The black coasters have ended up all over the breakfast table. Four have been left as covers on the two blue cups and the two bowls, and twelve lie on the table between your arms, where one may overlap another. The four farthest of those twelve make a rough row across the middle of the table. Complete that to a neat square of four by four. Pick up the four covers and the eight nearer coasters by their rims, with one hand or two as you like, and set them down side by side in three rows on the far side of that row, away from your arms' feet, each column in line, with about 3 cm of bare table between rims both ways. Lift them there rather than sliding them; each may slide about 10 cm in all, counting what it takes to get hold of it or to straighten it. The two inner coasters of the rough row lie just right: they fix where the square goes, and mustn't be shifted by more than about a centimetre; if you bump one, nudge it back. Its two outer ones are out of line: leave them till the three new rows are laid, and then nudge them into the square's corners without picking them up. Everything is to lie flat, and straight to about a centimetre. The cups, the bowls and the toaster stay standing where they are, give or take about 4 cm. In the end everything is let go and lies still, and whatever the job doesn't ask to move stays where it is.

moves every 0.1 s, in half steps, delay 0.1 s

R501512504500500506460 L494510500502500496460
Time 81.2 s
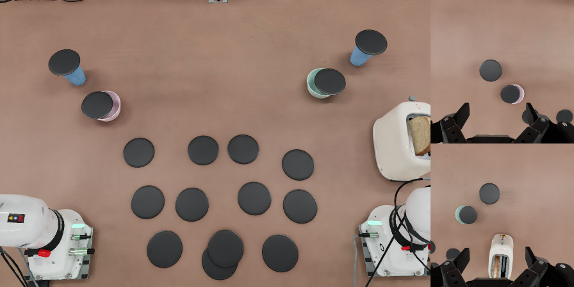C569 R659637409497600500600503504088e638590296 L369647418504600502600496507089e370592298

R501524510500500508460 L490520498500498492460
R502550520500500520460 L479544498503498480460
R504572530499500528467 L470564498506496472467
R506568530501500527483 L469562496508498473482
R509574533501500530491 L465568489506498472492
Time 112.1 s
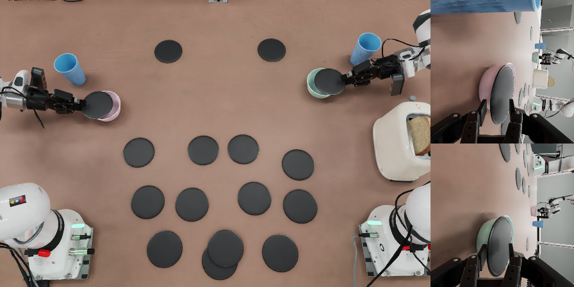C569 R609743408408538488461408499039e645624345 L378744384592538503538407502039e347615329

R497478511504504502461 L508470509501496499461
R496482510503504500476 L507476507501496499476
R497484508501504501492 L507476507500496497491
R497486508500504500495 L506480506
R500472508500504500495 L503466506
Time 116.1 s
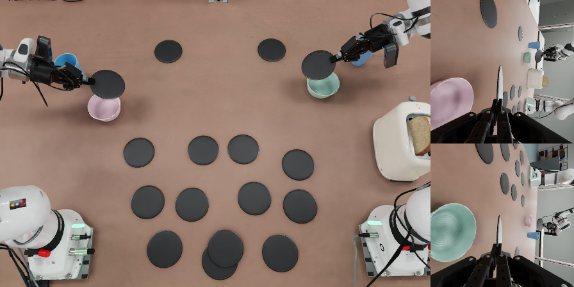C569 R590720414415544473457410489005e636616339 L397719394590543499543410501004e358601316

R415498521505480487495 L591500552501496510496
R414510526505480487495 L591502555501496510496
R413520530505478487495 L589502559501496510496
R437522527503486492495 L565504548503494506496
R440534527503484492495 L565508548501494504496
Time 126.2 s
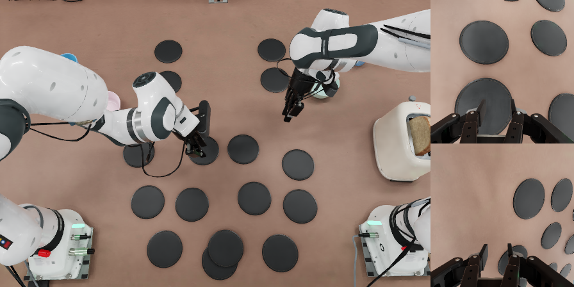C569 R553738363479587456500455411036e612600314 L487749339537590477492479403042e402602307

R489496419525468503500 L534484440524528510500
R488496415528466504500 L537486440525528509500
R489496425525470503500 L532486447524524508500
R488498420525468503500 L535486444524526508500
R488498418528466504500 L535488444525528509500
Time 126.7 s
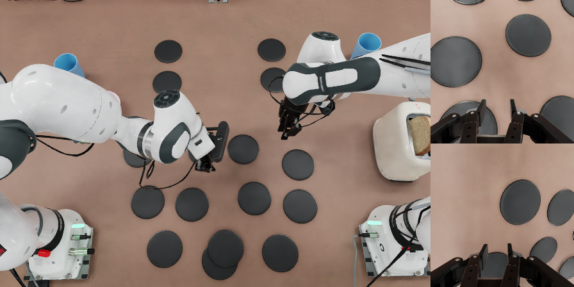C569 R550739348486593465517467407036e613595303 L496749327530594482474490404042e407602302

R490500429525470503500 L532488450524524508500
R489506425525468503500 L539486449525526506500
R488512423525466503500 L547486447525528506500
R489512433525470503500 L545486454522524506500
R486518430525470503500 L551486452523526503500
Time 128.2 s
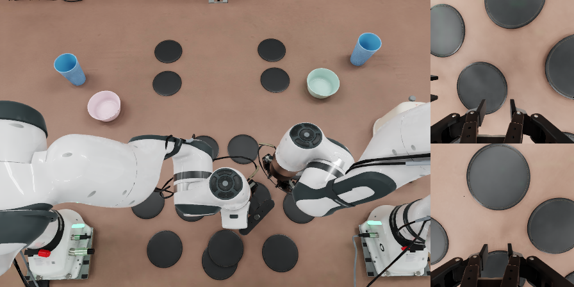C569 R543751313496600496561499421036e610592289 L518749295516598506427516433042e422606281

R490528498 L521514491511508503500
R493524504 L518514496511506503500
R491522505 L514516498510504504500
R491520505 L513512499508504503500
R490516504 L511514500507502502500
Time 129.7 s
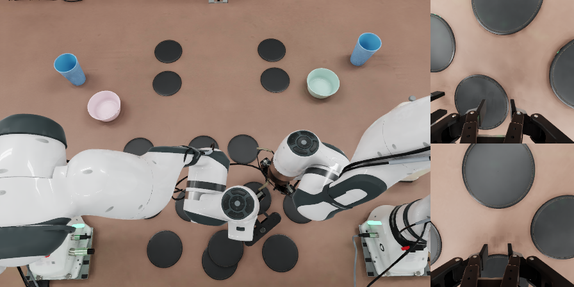C569 R542755313495600497561500421036e605595292 L522754293514598513423519439042e427610278

hold
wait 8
R501506499 L499506499
R501514499 L499510499
R501520499 L497514497
R503520500 L499514499
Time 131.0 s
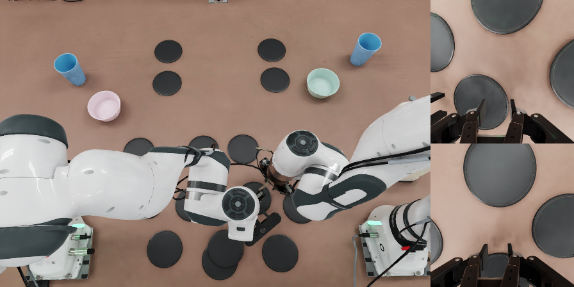C569 R542756312496600497561500421036e605595292 L521755293514598513423519439042e427610278

R501520501 L500514497
R500518503 L504514499
R496518504 L504512499
R496516504 L506510500
R494516503 L507510499
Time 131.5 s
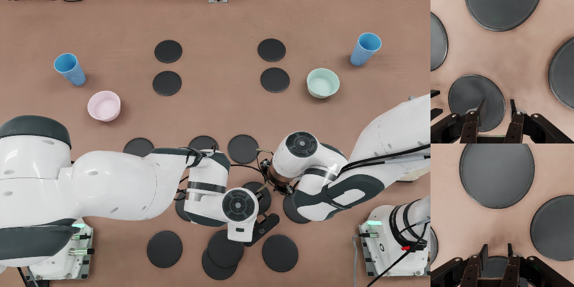C569 R543757312496600496561499421036e604595293 L521757293513598513423518439042e428611278

R494516503 L508508500
R493516504 L510508499
R494516506 L510508499
R494514506 L510508499
R494514506 L510508499
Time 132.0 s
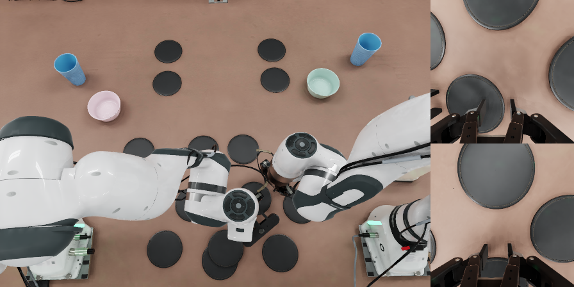C569 R543758312496600496561499421036e603596294 L520758293512598513423518439042e429612278

R493512504 L510506499
R493512504 L510506499
R494510503 L510506499
R494508503 L510506499
R496504501 L507506499
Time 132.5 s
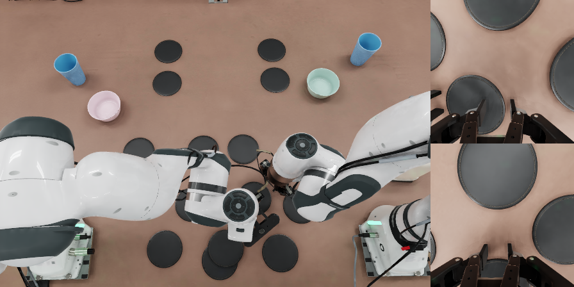C569 R542759312495600497561500421036e602596294 L521758293514598513423519439042e429612278

R497504503 L503506500
R499504501 L500506500
R500504500 L499506499
R500504500 L499506499
R500504500 L499506499
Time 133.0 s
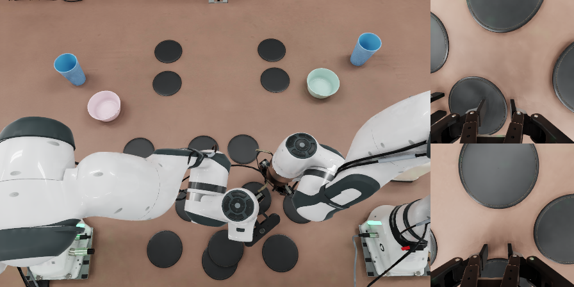C569 R542759313495600497561501421036e602597294 L522758293515598513423519439042e429612278

R500504500 L497506500
R500504500 L497506500
R500504500 L497506500
R500504500 L497506500
R500504500 L501506504
R500504500 L504504510
R500504500 L508504514
R500504500 L512504516
R500504500 L515504519
R500504500 L515506519
R500504500 L516506520
R500504500 L516506520
R500504500 L511506517
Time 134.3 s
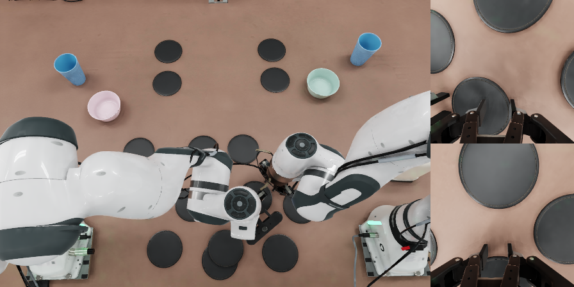C569 R542759313495600497561501421036e602597294 L525758295516598513424520439042e430613279

R500504500 L500500500500500500500
R500504500
R500504500
R500504500
R500504500 L498502504499502501500
R500504500 L498506510497502503500
R500504500 L503506511
R500504500 L504506513
R500504500 L504506513
R500504500 L500500500500500500500
R500504500
R500504500
R500504500
R500504500 L498502504499502501500
R500504500 L500504508497502503500
R500504500 L501504510
R500504500 L504504513
R500504500 L504504513
R500504500 L504504513
R500504500 L503504511
R500504500 L503504511
R500504500 L503504511
R500504500 L503504511
R500504500 L503504511
R500504500 L503504511
R500504500 L503504511
R500504500 L503504511
R500504500 L503504511
R500504500 L503504511
R500504500 L503504511
R500504500 L503498511
R500504500 L503492511
R500504500 L504480513
R500504500 L504468513500502500500
R500504500 L507456513504504499500
R500504500 L510444516510504499500
R500504497 L508444514510504499500
R500504497 L508446514507502499500
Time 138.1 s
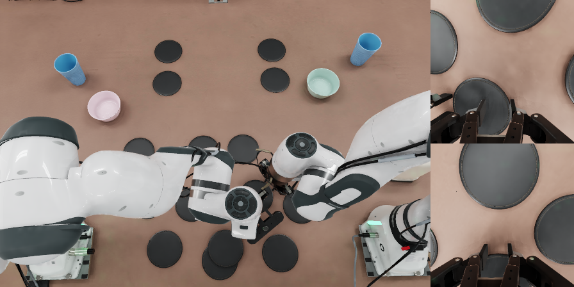C569 R542759313495600497561501421036e602597294 L525757295516597515423522441042e430613278

R500504497 L507448516
R500504497 L505452517
R500504497 L504454518
R500504497 L504454518
R500504497 L505458517
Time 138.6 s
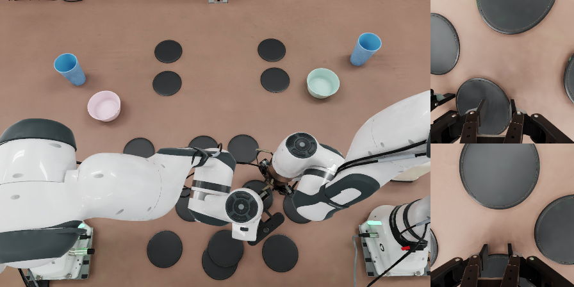C569 R542759313495600497561501421036e602597294 L526755296516597516423522441042e429612278

R499504496 L505468514
R499504493 L503480511
R499504493 L501490510
R499504493 L501494510
R499504493 L501494510
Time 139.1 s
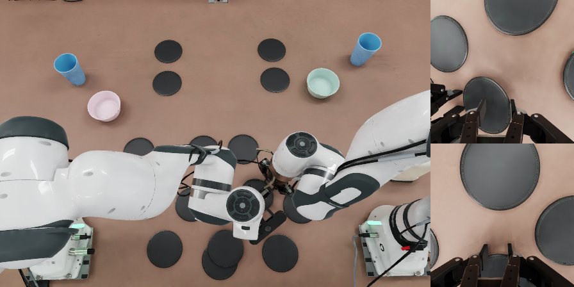C569 R542759313495600497561501421036e602597294 L526751296516597517423523441042e427610277

R499504493 L501494510
R499504493 L501494510
R499504493 L501494510
R499504493 L501494510
R499504493 L501494510
R499504493 L501494510
R499504493 L501494510
R499504493 L501494510
R499504493 L504488513511502503500
R499504493 L510482516521502508500
R499504493 L514480517528502512500
R497504491 L519480515534504515500
R497504489 L521488513536500518500
R496504487 L518500513536496521500
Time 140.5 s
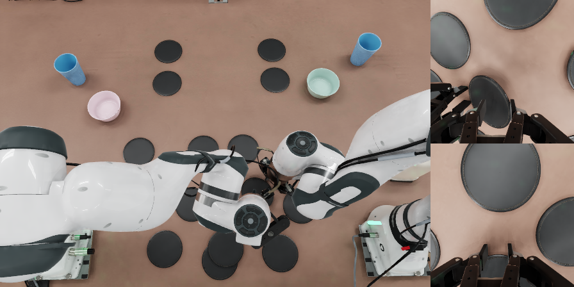C569 R542759314495600497560501420036e602597294 L527747298511594532420527447042e428611272

R496504487 L518514513536486521500
R496504487 L517524512533478521500
R496504487 L517528512531466515500
R496504487 L518526516528458509500
R496504487 L518524516530458499500
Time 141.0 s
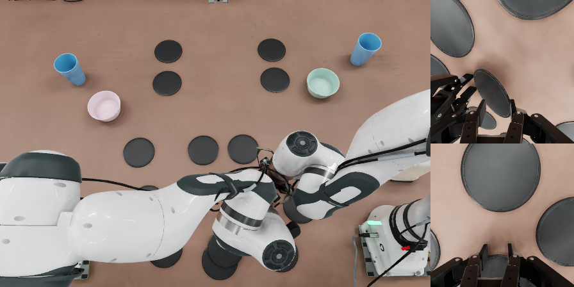C569 R542759314495600497560501420036e602597294 L527745300494586551426530440042e432616264

R496504487 L519522517528462492500
R496504487 L519518517532472481500
R496504487 L519516517533482474500
R496504487 L521514516530494471500
R496504487 L521514516526504472500
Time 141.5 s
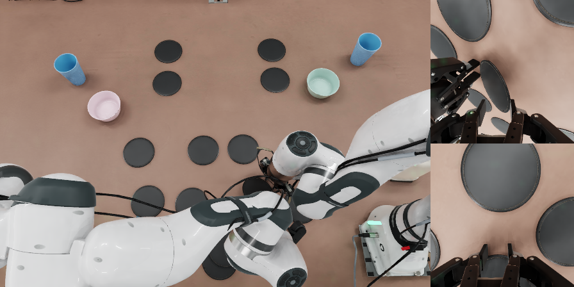C569 R542759314495600497560501420036e602597294 L527743300491575565442549435042e435621257

R496504487 L517518515518508475500
R496504487 L497522503513508479500
R496504487 L485520493515512475500
R498504486 L479516484518518469500
R498504486 L472514480515520472500
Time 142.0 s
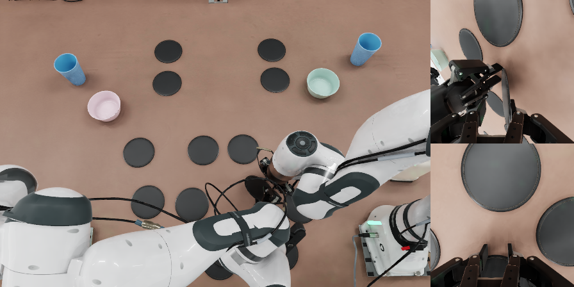C569 R542759314495600497560501420036e602597294 L533741304511564576450569448042e433622251

R499504487 L467514477510518479500
R499504487 L464512479506516483500
R499504487 L468508484505516485500
R499504487 L468510486500510492460
R499504487 L466512488497504497460
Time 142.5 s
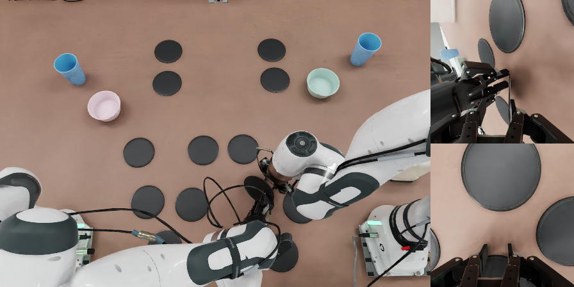C569 R542759314495600497560501420036e602597294 L533740303529554579456581461041e430621244

R499504487 L469514488496502501460
R500504489 L473514489494502503474
R500504489 L475514491494500503489
R500504489 L478510494496500504492
R500504489 L483504497497500503493
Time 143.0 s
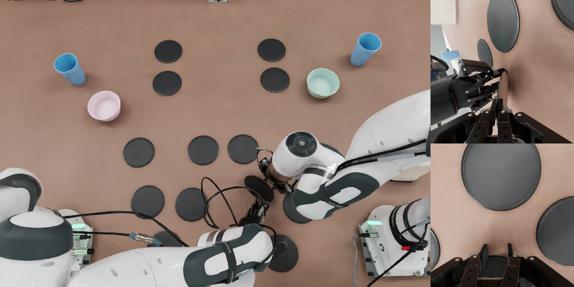C569 R542759314495600497560501420036e602597294 L531742301530555578456580460006e429620243

R500504489 L486502500499500501494
R500504489 L490500501
R500504489 L494498503
R500504489 L497498503
R500504489
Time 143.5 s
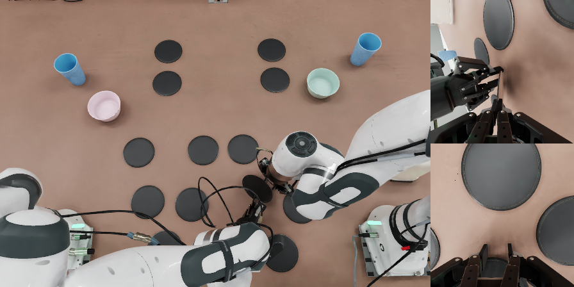C569 R542759314495600497561501420036e602597294 L529742301530556577455580459004e428619244

R500504489 L503500503
R500504489 L503500503
R500504489 L503500503
R500504489 L503500503
R500504489 L503500503
R500504489 L503500503
R500504489 L503500503
R500504489 L503500503
R500504489 L503500503
R500504489 L503500503
R500504489
R500504489
R500504489
R500504489
R500504489
R500504489
R500504489 L504500502
R502498496 L504500502
R506492503 L504500502
R507488504 L504500502
R508482503 L504500502
R507482502 L504502499
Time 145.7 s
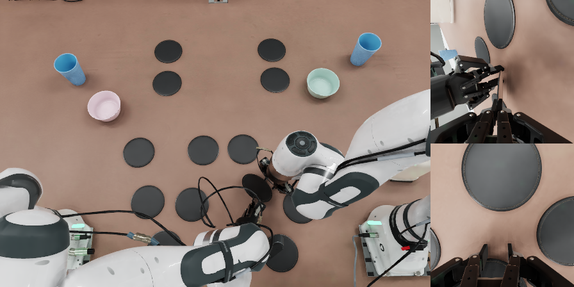C569 R542759314495600497560501420036e602597295 L529742302529555578456580460004e428619244

R507482499 L503502497
R507482499 L499492493
R507482499 L496480490
R507482499 L485454490496500501496
R507482499 L476430490
R506482500 L463416510491498503496
R504482499 L448412533490498504496
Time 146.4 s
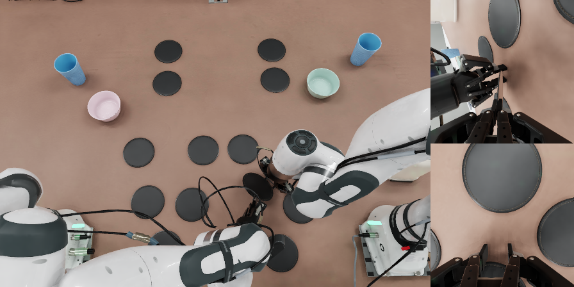C569 R543759315495600497561500421036e602596295 L529736303529555578458581459005e426616246

R504482499 L447432531490500507496
R504482496500496500500 L442456552490500510495
R514486489500492497500 L445472569491500508495
R522492485499490496500 L443480591491498508495
R522488482499484496500 L441486606491498508495
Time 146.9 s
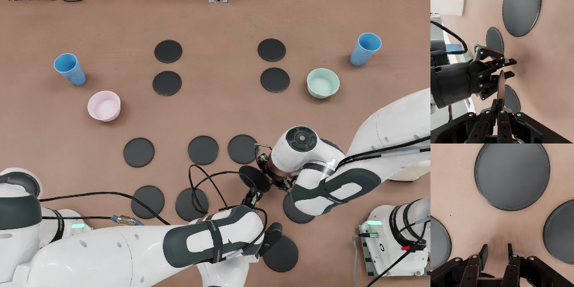C569 R541756317494600498563502422036e604596294 L525730309529558576458579455006e422609251

R518480478500478494500 L441486615490496510494
R512472472502474496500 L439488622490496510494
R509472469500478497500 L450488592493496507494
R505470470503474497506 L455486587491496505493
R502470470503468497506 L461484581493498504493
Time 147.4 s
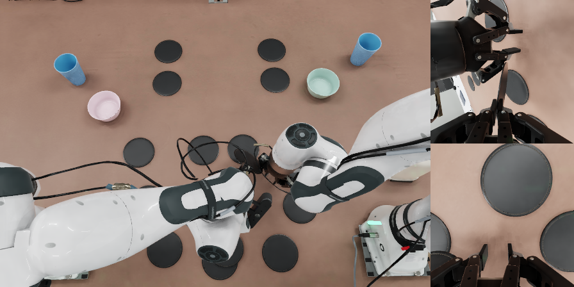C569 R542754318496600497570501429036e606595293 L517731326525562574457576451006e421607259

R504472466503462497506 L462480594493498504494
R502476468503468497500 L470478581494498503494
R501480463503464497500 L468474591493496501494
R501482475506466497500 L471484577487500501500
R503480492507464499500 L469498560483504502500
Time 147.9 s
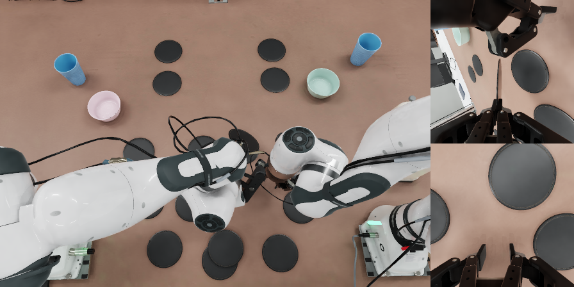C569 R542753312498600496583499444042e607594291 L512729345521562576458576450004e422606265

R500478500507474499500 L477504533484504504500
R499476501507472499500 L477506533484506504496
R497476500507470499500 L478506535484506504496
R496474498507466499500 L476506548483506505496
R499476501506474500500 L481506532484506504496
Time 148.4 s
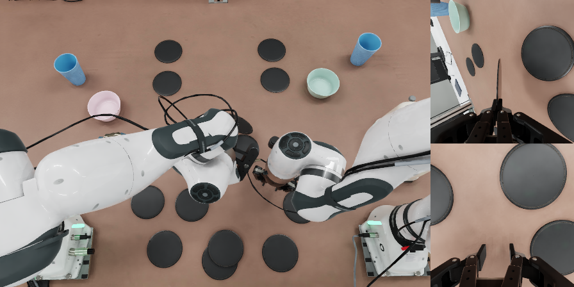C569 R541752310500600497592499461042e607594291 L507728359519565574459574446004e422606272

R499476501508472500500 L481508538486506502496
R499476501508470500500 L482510542484506501496
R497476500508466500500 L482510550486506500496
R499476501507474499500 L488512534487508501496
R497476503507474499500 L489514541490508498496
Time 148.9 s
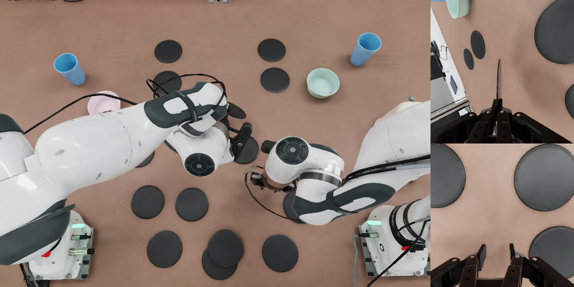C569 R540752308500600498598499479042e607594290 L502727373517568572460571442004e422606278

R497476503507470499500 L489514544492508497496
R496476501508466500500 L489516555492506494496
R497478503508474500500 L493518537492504494496
R499478501508474500500 L493518542492502491496
R499476501508470500500 L493518545493502490496
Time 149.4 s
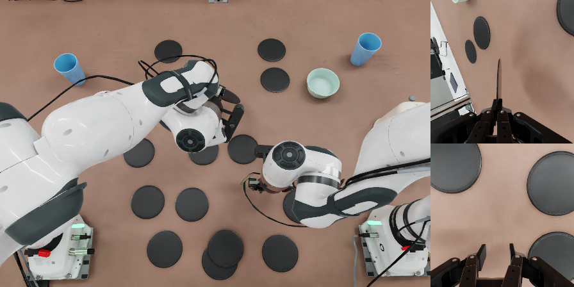C569 R538751306501600500600499496042e607594289 L498727386518567572460572443004e424608284

R496476501507466499500 L490516556493502487496
R497476503507474499500 L495518538492502488496
R496476504508472500500 L495518544492502488496
R497476503508470500500 L495518547493502487496
R496476501508466500500 L493518556493502487496
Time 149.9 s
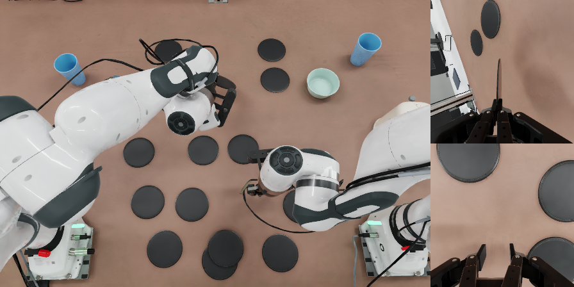C569 R537750304502600501599498514042e607594289 L493727400522564573465575444004e427612290

R498476504508474500500 L498520535492502488496
R497476503508472500500 L498522538489502488496
R497476503510470499500 L496520542489500488496
R496476501510466499500 L493518554490500487496
R496476504508474500500 L496518537490500490496
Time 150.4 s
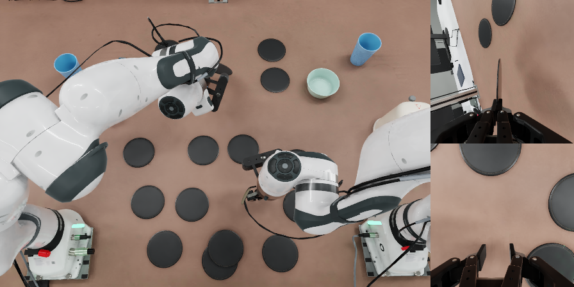C569 R536750302502600503595497532042e607593288 L490727414524562575470578445004e426615300

R496476504508472500500 L495518538492500488496
R496476504508470500500 L496518542492500488496
R496476501508466500500 L496516554493500487496
R497478506508474500500 L500516538493500490496
R496476504508472500500 L498516544493500487496
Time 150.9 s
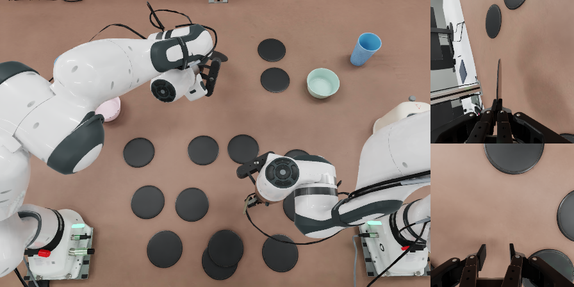C569 R535749300502600504586496550042e606593287 L484728429527560575475580445004e421619313

R496476504510470499500 L497516547493500487496
R494476503510466499500 L497516558495500486496
R496476504508474500500 L502516540495500489496
R494476503508470500500 L500526544495500489496
R494476503508462500500 L502534545495500489496
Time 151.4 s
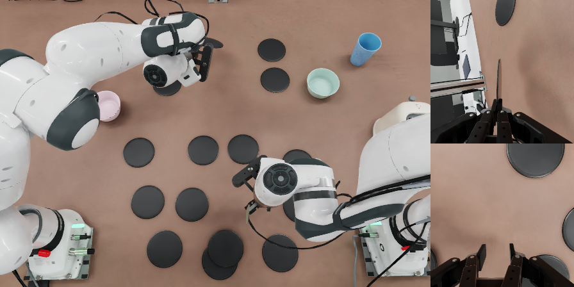C569 R533748298502600506577495563042e606593287 L480728441529558576480582446004e416623322

R494476503508466500500 L508534534495500489496
R493476501511460500500 L509546527495500489496
R492474497511454500500 L512558516495500489496
R490474496511448500500 L518558502493500490496
R487474493511446500500 L522554488493502493496
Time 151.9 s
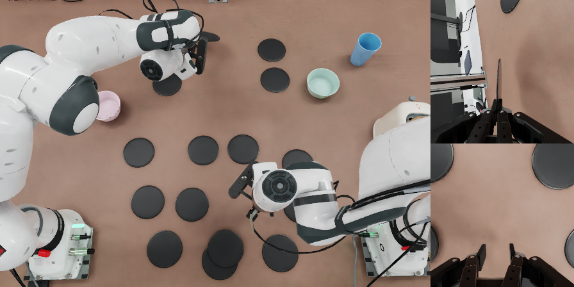C569 R531748295500600508554493584042e606593286 L478736451531555578485583447004e413629331

R487474495511444500500 L523536481492502494496
R486474494513444499500 L525520477493502496496
R486474494513444499500 L523508475493502496496
R486474494511444500500 L520504475493502496496e486492505
R486474494510444499500 L519504474493502496496e484492507
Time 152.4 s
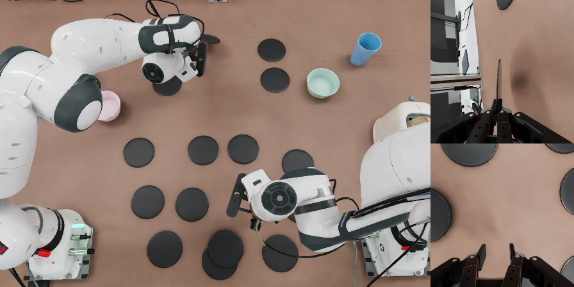C569 R528746291498599511522490597042e606593285 L479738451531555577486583446004e412632333

R486474494511442500500 L516506474492502497496
R486474494511442500500 L509504478
R486474494511444500500 L503502483
R486474494511444500500 L500502486
R485474495511444500500 L496500487
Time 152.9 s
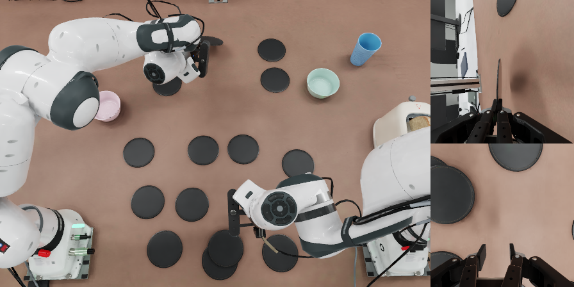C569 R526745287496599512489488599042e606593284 L481739449533556576487582445004e411632334

R485474495511446500500 L495500491
R486474497510450502500 L493498493
R487476501510458502500 L496496496
R489476503510462504500 L497496497e487492504
R489476503510462504500 L500496497e487494504
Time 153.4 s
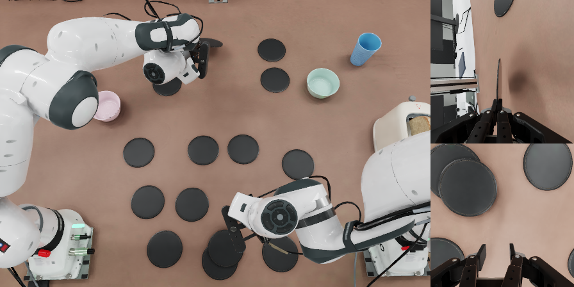C569 R523744284494599512460487591042e606593284 L481739448533557575486581444004e410631334

R491478505508472503500
R490478507507478504500 L497500503
R491480508507482504500 L498500504
R493480513507488504500 L503502503
R494482514506492506500 L504500504
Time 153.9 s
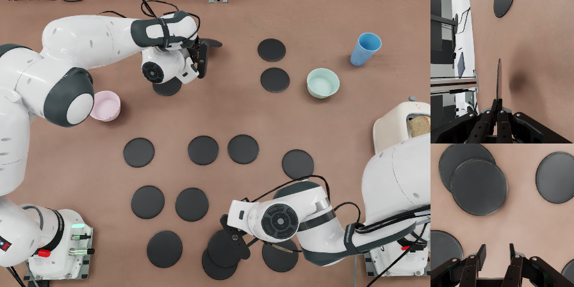C569 R522743283493599512447486584042e606593283 L480739448533558575486581443004e409631334

R495482515506496506500 L503500503
R495482515506496506500
R495482515506498506500
R497484514506498506500
R501488513504500504500
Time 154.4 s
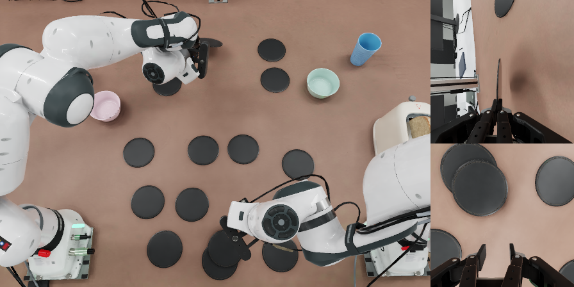C569 R521742283491599513445484582042e607593283 L480739448533557575486582444004e409631334

R504494510
R508500506
R507504502
R504504499
R501504499
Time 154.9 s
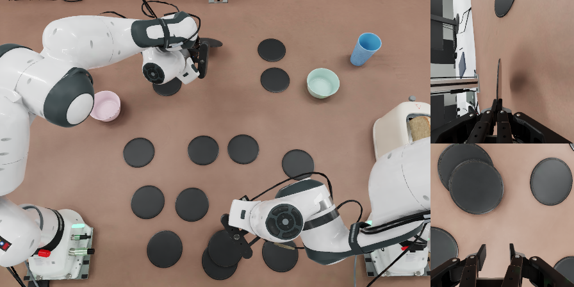C569 R522741285490598515445482582042e608592282 L480739448533557575486582444004e409631334

hold
hold
hold
hold
R499502496
